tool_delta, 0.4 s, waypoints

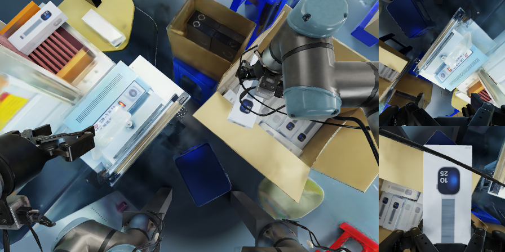R 194 563 207, 0 100 0, -92 0 39, 77. L -255 365 44, 2 89 45, -100 0 4, 88. Camera 780, -2 99 14, 100 2 0

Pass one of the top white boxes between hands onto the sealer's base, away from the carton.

R522526469500499496484
